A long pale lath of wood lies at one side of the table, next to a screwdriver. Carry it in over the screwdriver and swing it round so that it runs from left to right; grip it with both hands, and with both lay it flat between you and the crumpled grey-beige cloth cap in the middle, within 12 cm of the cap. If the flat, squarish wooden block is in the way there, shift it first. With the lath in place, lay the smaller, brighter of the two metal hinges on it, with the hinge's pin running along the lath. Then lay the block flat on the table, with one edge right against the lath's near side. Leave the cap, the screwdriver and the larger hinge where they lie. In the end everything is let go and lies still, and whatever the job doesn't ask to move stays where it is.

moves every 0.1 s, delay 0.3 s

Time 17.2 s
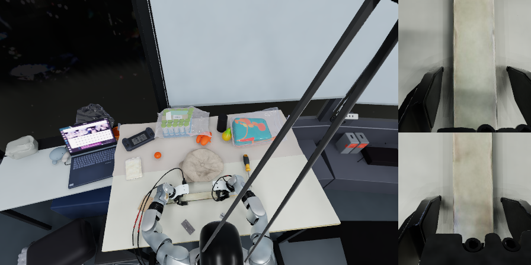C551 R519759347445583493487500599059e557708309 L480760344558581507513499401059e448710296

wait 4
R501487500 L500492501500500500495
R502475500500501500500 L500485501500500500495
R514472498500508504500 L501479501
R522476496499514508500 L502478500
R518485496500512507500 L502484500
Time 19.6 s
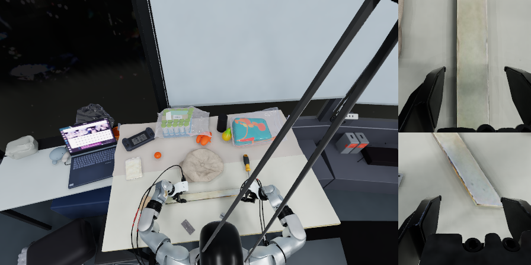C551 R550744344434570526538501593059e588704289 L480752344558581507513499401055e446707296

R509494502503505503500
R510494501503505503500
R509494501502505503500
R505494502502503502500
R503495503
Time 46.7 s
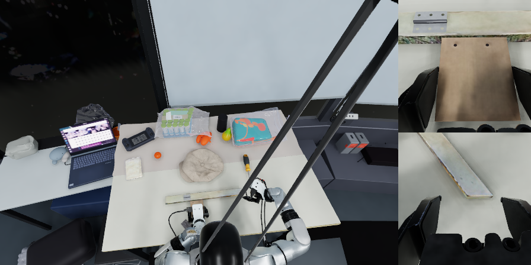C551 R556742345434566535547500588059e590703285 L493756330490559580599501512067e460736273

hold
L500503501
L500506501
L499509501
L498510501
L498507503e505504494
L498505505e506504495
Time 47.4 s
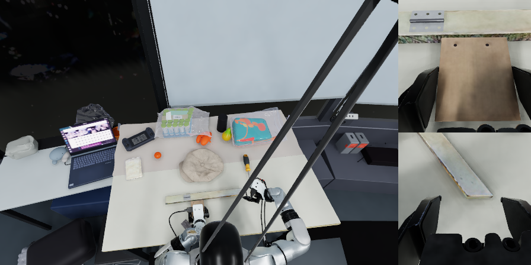C551 R556742345434566535547500588059e590703285 L494758330490559580599500512067e461736273

L497503506
L496503505
L498502503
L498501502
L499501502500499500515
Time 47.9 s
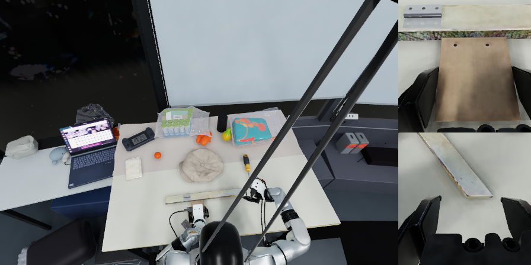C551 R556742345434566535547500588059e590703285 L494760331491559580599500512067e462737271

L498501502500499500515
L498501501500499500511
L499500501
hold
hold
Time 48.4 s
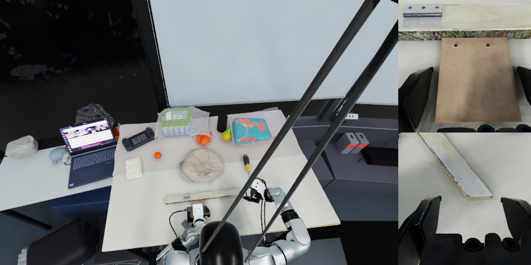C551 R556742345434566535547500588059e590703285 L493760332490559580599500512080e462737271

hold
L500498500
L500497500
L500497500
L501498499
L502499499
L502499499
L502499499
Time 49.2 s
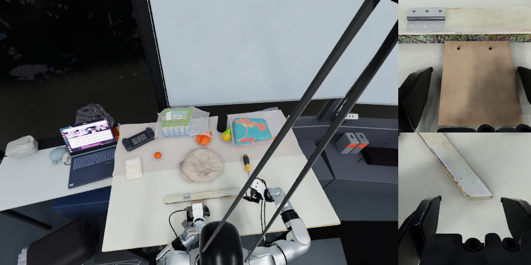C551 R556742345434566535547500588059e590703285 L493759332489558580599500513080e462737272

hold
hold
hold
hold
L500494500
L500488500
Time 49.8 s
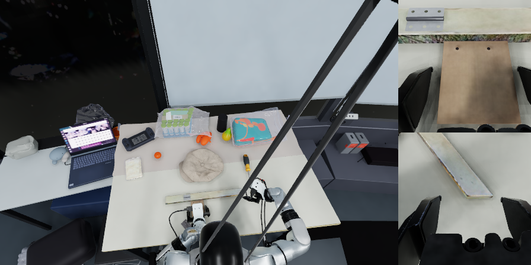C551 R556742345434566535547500588059e590703285 L493759332490559580599500513080e462737272

L500479500
L500473500
L494469499505500501500e503501502
L488467498509500501500e498501494
L488478499508500501500
L493488501505499501500
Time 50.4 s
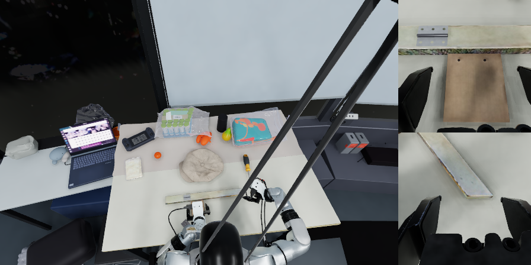C551 R556742345434566535547500588059e590703285 L493750332490557581599500512080e462737274

L496498501
L498500500
L498501500
L498501500
hold
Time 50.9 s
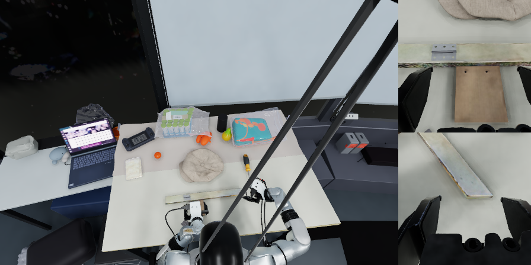C551 R556742345434566535547500588059e590703285 L491744332490552585599499512080e462737273

hold
hold
hold
hold
hold
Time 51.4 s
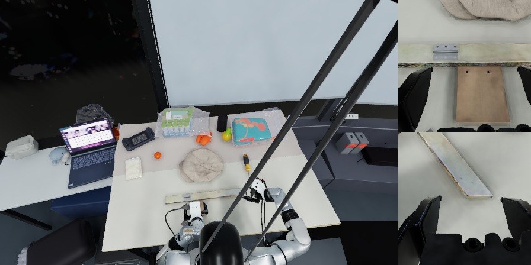C551 R556742345434566535547500588059e590703285 L490744332489551585599500513080e462737273

hold
hold
hold
hold
hold
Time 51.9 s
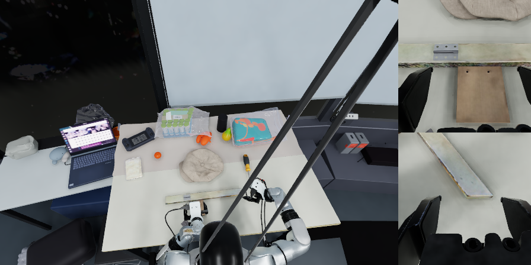C551 R556742345434566535547500588059e590703285 L490744332489551585599500513080e462737273

hold
hold
hold
hold
hold
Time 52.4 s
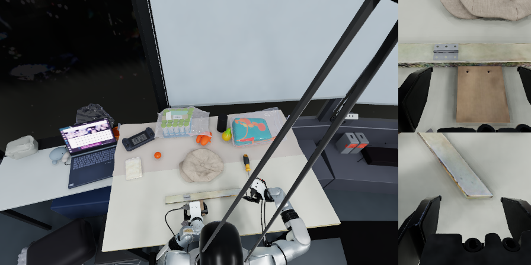C551 R556742345434566535547500588059e590703285 L490745332489552585599500513080e462737273

done
